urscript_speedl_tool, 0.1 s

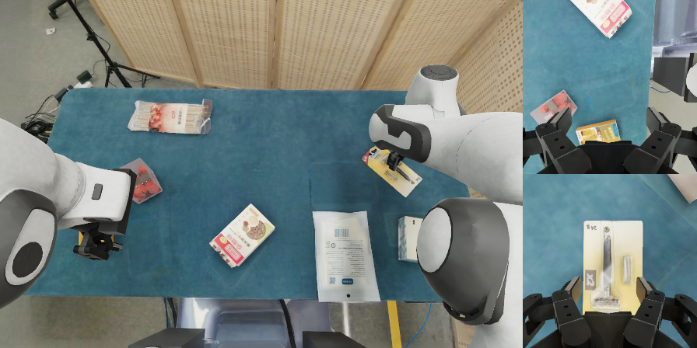R 424 785 360, 17 97 -17, -73 1 -68, 63. L -267 526 113, 1 100 0, -2 0 -100, 85. Camera 847, 0 93 37, 100 0 0

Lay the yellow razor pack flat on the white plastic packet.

speedl(in_tool([0.004, 0.001, -0.002, 0.00, 0.00, 0.00]), a=5) # right
rq_move(67) # right
speedl(in_tool([0.000, 0.000, 0.000, 0.00, 0.00, 0.00]), a=5) # left
rq_move(0) # left
